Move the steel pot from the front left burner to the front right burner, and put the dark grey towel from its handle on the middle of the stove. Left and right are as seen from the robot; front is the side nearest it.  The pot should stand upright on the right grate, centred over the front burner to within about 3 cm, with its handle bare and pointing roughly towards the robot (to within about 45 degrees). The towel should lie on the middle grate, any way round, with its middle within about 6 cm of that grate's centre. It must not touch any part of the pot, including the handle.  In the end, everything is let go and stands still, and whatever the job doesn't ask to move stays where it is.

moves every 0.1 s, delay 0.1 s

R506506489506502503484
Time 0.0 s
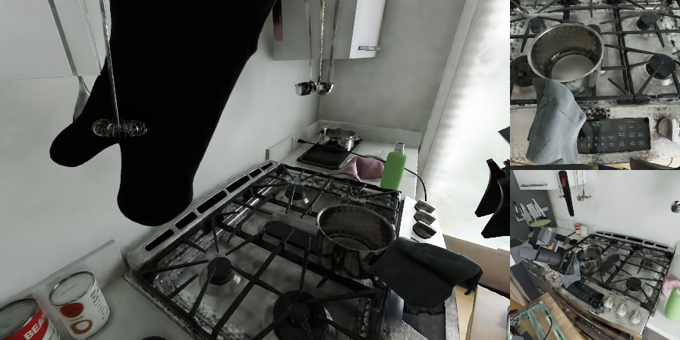C526 R610580340440570539556502583075

R512511478512503506484
R516519470516505508495
R515521472517506509507
R509522483519509510500
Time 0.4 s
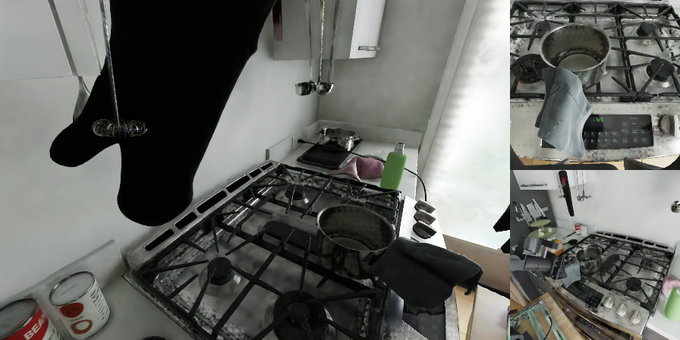C526 R614584331435561546555495583059

R505524488519511510500
R501525493518512510500
R498523498518513511500
R496520503516513511500
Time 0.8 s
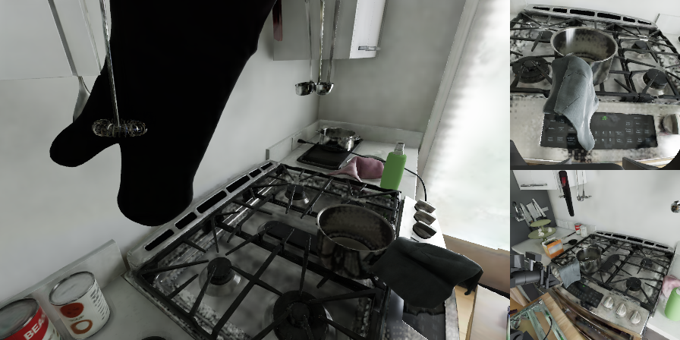C526 R615593323432546557557485581058

R494517505515512511500
R492514506513510510500
R492513505511508509500
R495508505509506506500
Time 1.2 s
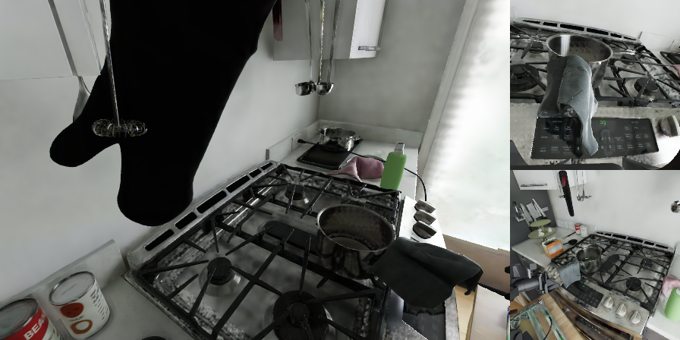C526 R612600322433532567564479574058

R496506504508505505500
R496506503507504504500
R498511502506503502500
R501512502505502500500
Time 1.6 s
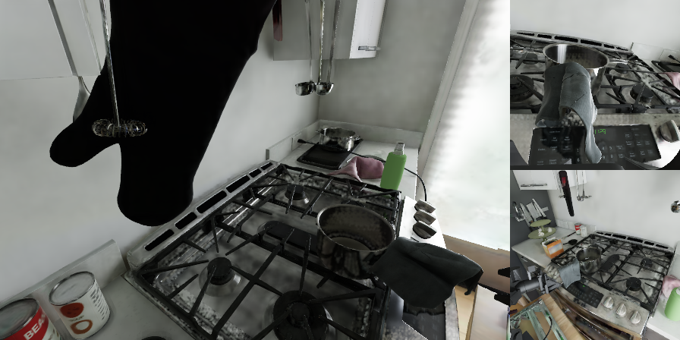C526 R610601323434523572568479570058

R501511502505502500500
R500511500505502500500
R500515500505502500500
R502514500505502499500
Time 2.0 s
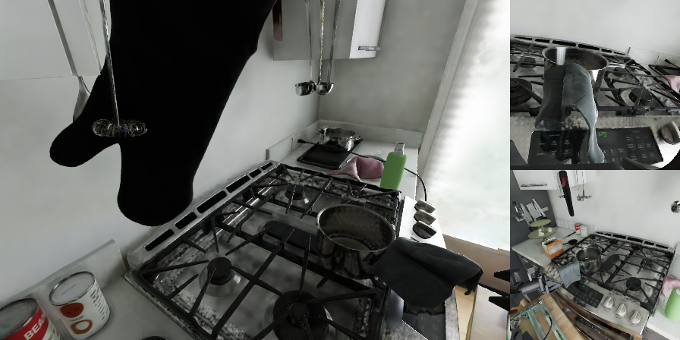C526 R609602323435518573570478568058

R504510501503501499500
R504505501
R505505501
R506507501502501497500
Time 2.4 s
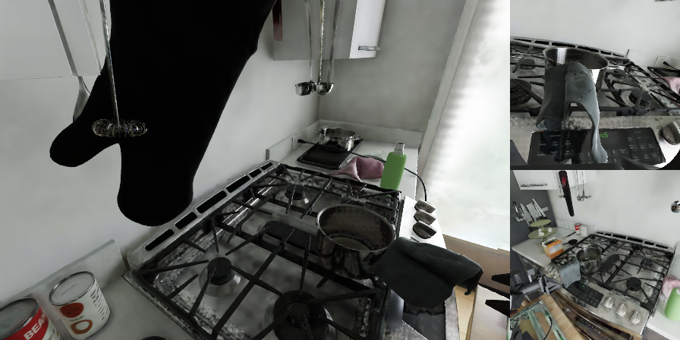C526 R608604323435516574571478567058

R506508501502501497500
R505508501502500497500
R504507501501500497500
R502505500
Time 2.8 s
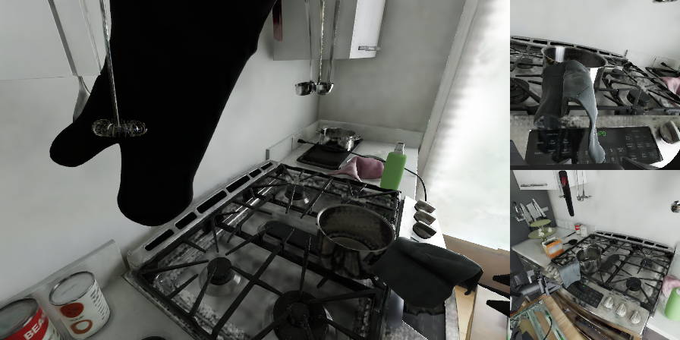C526 R609605323435515575571476566058

R500502500
R500502500
hold
hold
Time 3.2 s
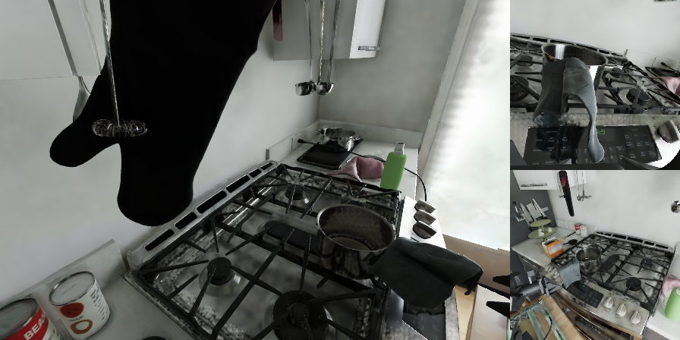C526 R609605323436516575571475566058

hold
R493502508
R488504514
R483503517
R483495510500499504500
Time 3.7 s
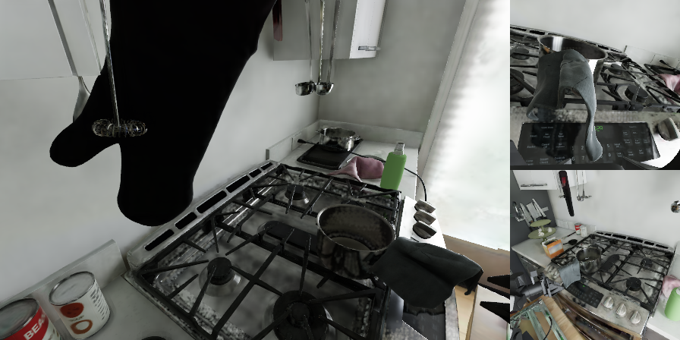C526 R609608325437518576571472565058

R479487506500498507500
R479485506500498508500
R480487508499498507500
R483489508499498506500
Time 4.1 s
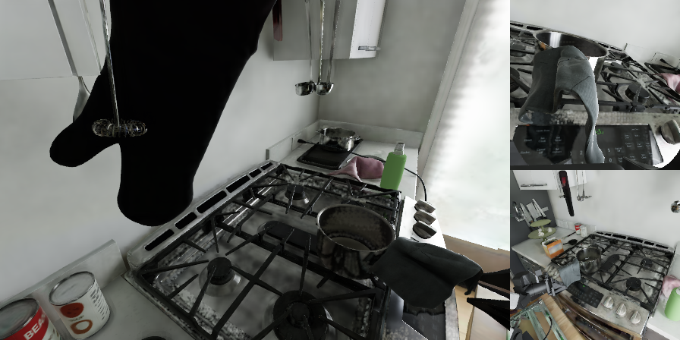C526 R606610329438519576571471565058

R484490506500498505500
R484490506500498505500
R484490506500498505500
R486489506500499505500
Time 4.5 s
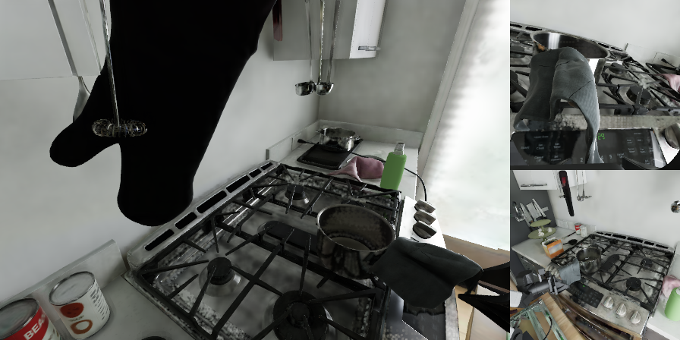C526 R604610331438519576571472565058

R488489503500499505500
R490489502500499505500
R491490501500499504500
R491491501500499504500
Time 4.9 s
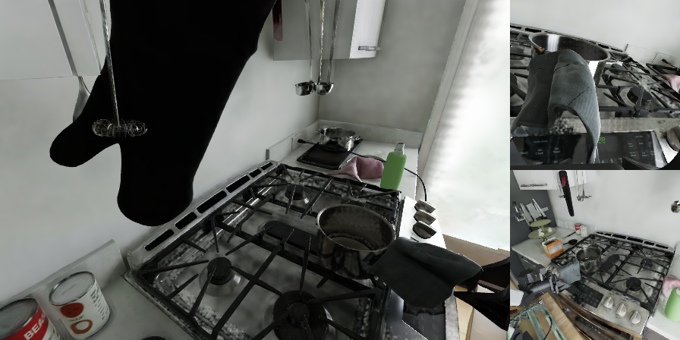C526 R603610332438519576571473565058

R492491501500499504500
R493492501500499504500
R496495501
R498497501
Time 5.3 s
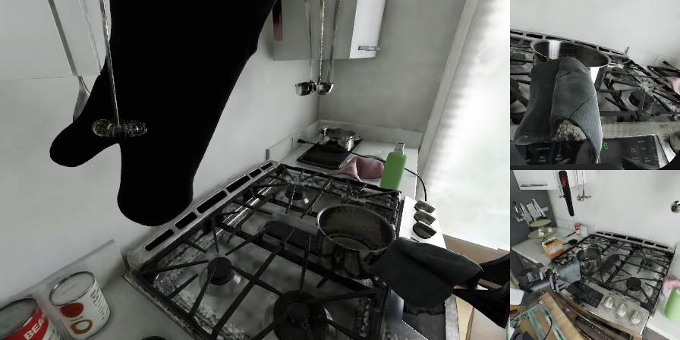C526 R601608332437517576571475565058

hold
hold
hold
hold
R500500500500500499460
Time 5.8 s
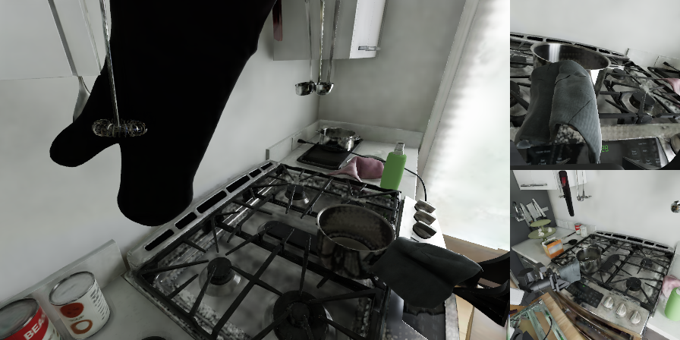C526 R601608332436516575571475566058

R500500500500500499460
R501501500500500499460
R503502501500501499476
R503502501500501499486
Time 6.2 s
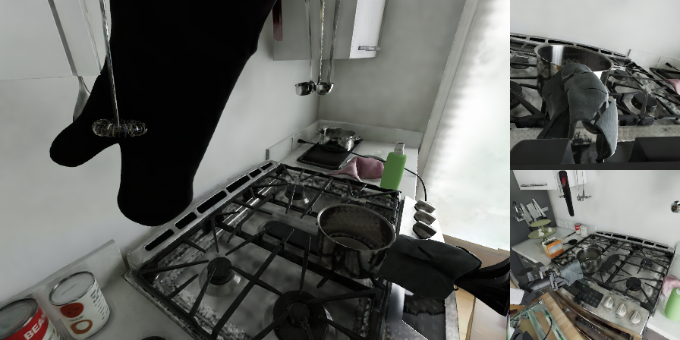C526 R600607332435516575571476566015

R503502501500501499487
R503502501500501499487
R502502500
R502502500
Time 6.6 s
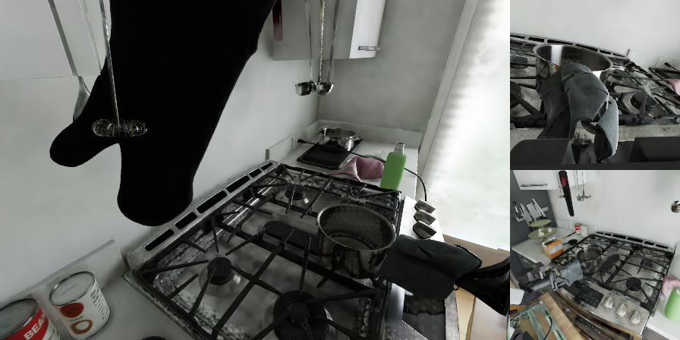C526 R600607332436516575571476566015

R501501500
hold
hold
hold
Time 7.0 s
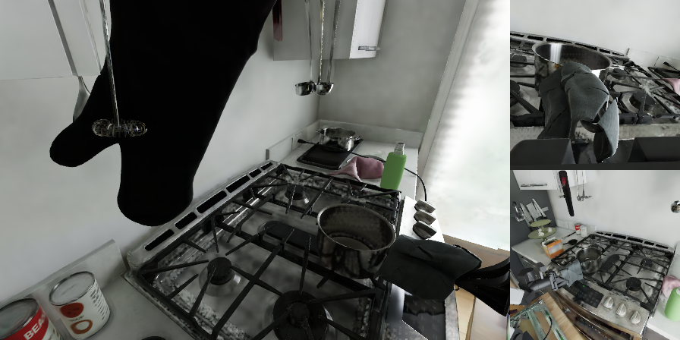C526 R600608332436516575571475566014

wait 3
R502485498
R503469497
R504453496
R503444497
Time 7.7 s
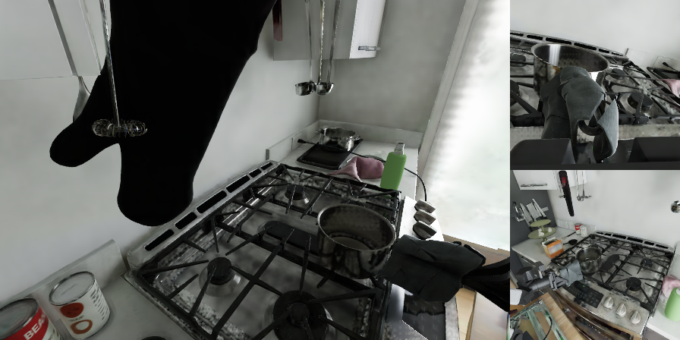C526 R602606332437517575571474566014

R505444496
R507448494499500496490
R503445497499498496490
R501442502499497497490
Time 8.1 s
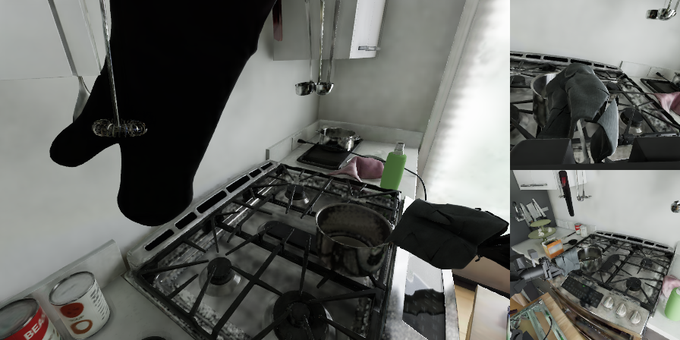C526 R602583332437514576572477565014

R492458513498493497490
R485477522497490496490
R481494522497488494490
R473504521497484494490
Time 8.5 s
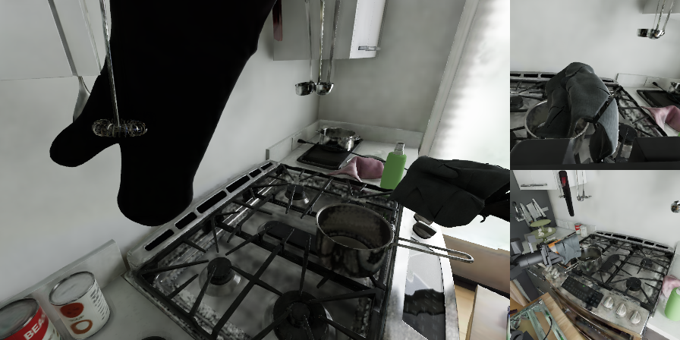C526 R602566339436513576573480565014

R466505520497481497490
R465502521498482500490
R463497522498481502490
R460491522499480505490
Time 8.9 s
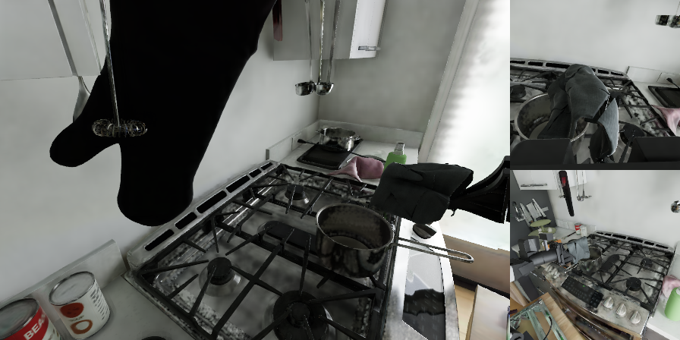C526 R596571349430522568565478573014

R459485526500480507490
R466484516501484507490
R466485516501484507490
R465486519501483507490
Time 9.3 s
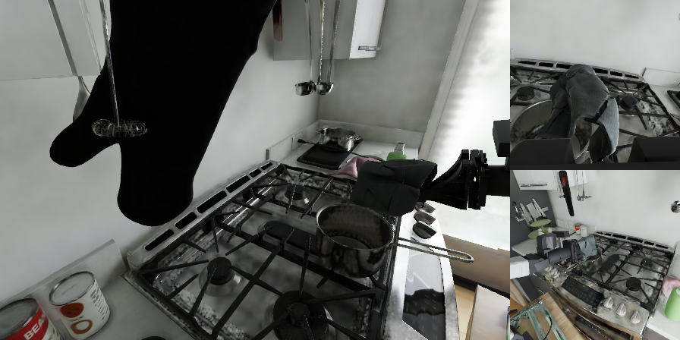C526 R588573359423524559556483581014

R461486526501482507490
R471488522501486506490
R471490519501486505490
R469489520501484506490
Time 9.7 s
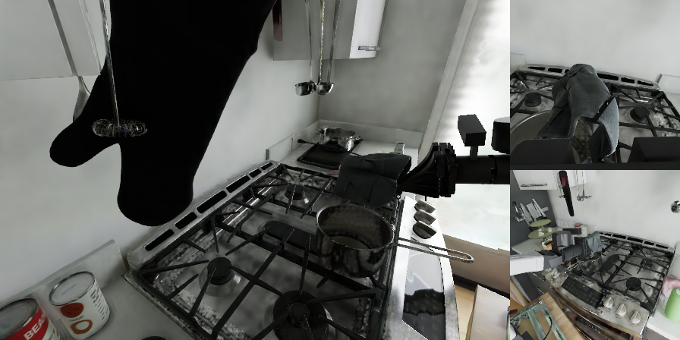C526 R581573368416524550548487587014

R464489527501483506490
R472492521501487505490
R474496520500487504490
R471496520500485504490
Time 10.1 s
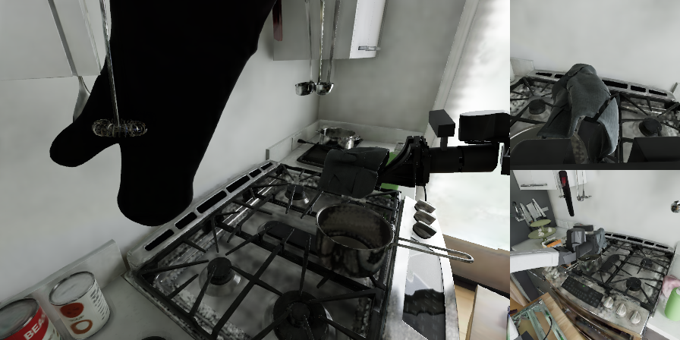C526 R573572377411522540539490591014

R466496527500484504490
R475501520500487502490
R478508519498487501490
R476510519497485501490
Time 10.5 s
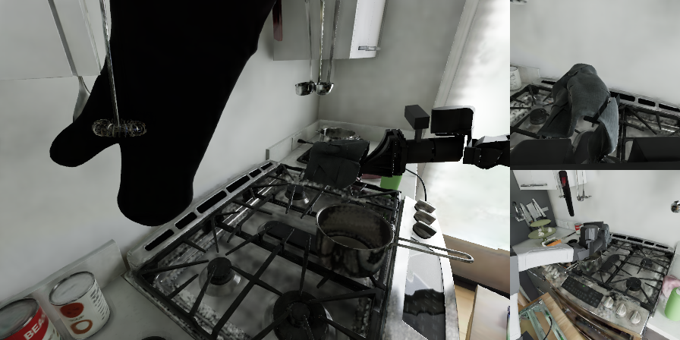C526 R565571386407518531530491595014

R471508525497485501490
R481509516498488500490
R485512511497489499490
R485511508497489499490
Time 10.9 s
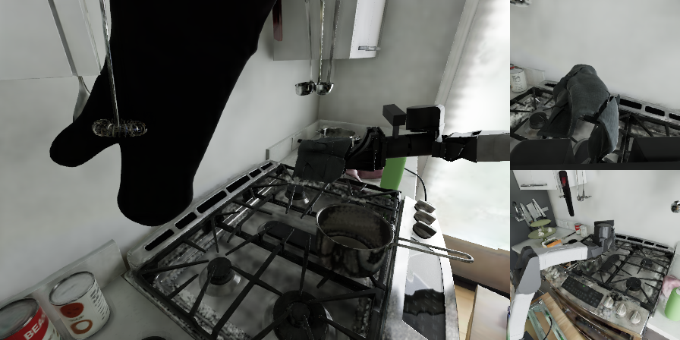C526 R558572395404517522521493598014

R482508511498489501490
R485511511498491500490
R491514505497493499490
R492514504497494499490
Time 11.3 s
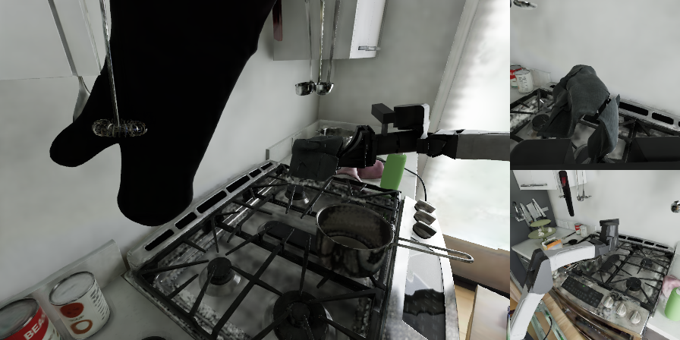C526 R553572400402515515514494599014

R493511503497494499490
R492509504498494500490
R493510505498495500490
R493512505498495499490
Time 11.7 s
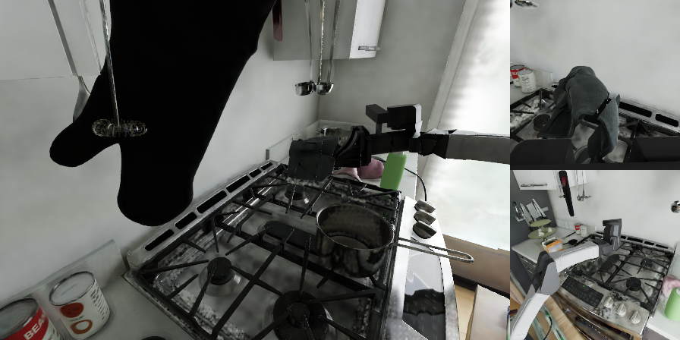C526 R552573402402515511510495599014

R493512505498495499490
R494513504498495499490
R496513501498496499490
R498513499498497498490
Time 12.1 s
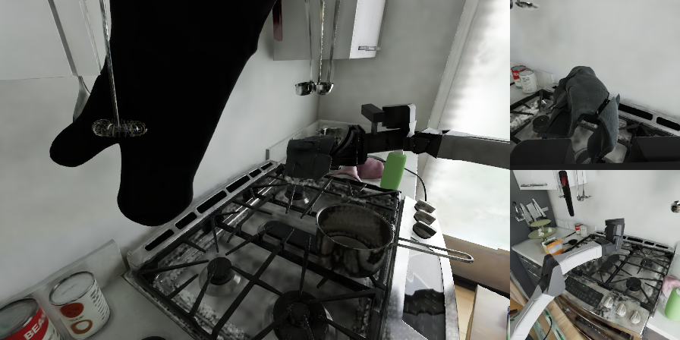C526 R550573404402515509508496600014

R498511498498497499490
R498509499499497499490
R497508499499497500490
R497508500
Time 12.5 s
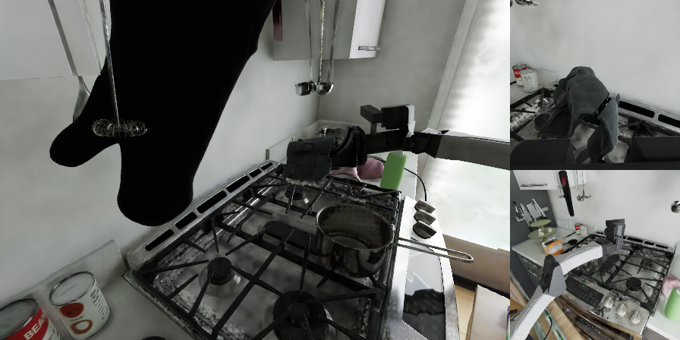C526 R550574404402516508507497600014

R498509499
R498507500
R500503500
hold
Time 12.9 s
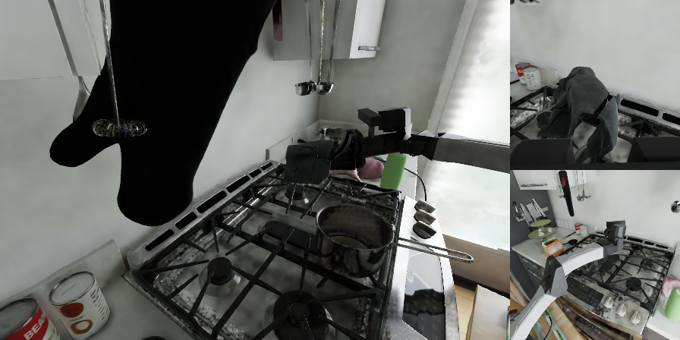C526 R549576403402517506505498600014

R500497500
R500497500
R500497500
R500497500
R500497500
R500497500
R500497500
R500498500
R499513500501499500490
R498528500501498500490
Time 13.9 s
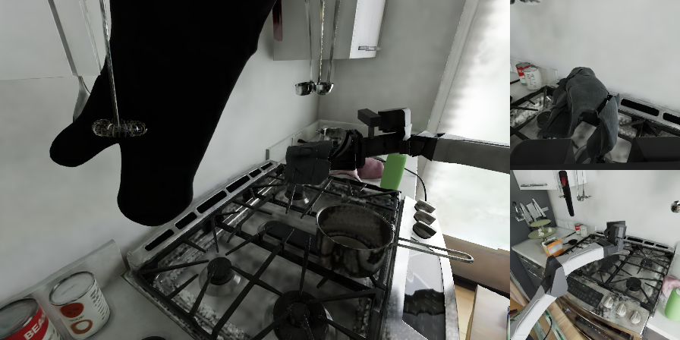C526 R549577404401516505505498600014

R498534499
R498534498500497500490
R496529499503496502490
R495524500504496503490
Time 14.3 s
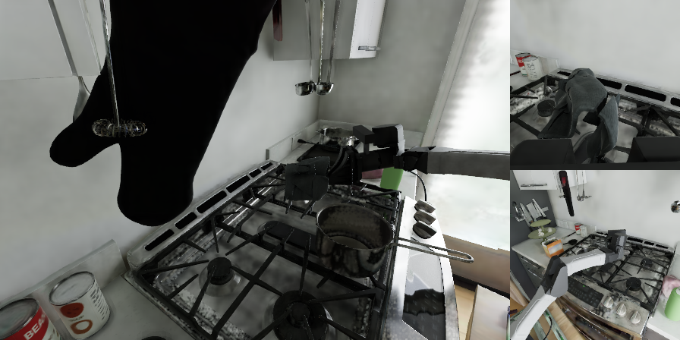C526 R549589403402519503504500600014

R495534500503496502490
R496543500501496501490
R496548500500496500490
R498541500499497499490
